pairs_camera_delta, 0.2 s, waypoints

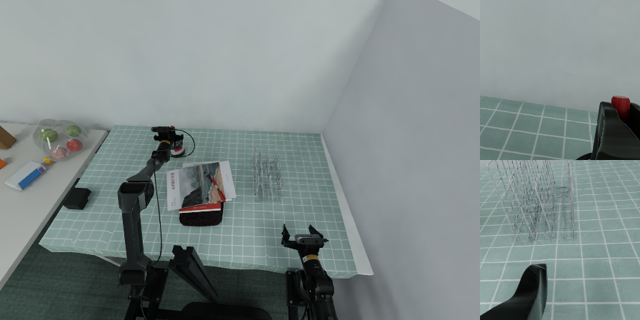R 224 264 791, -7 -52 85, 99 6 12, 100. L -361 -163 1079, -2 -67 74, 100 -3 0, 13. Camera 904, 3 -62 -79

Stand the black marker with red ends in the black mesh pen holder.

R: position x=+0 y=+0 z=+0 | L: position x=+1 y=+12 z=+7 rotation rx=+0.1 ry=-0.1 rz=+0.5 grip=-13
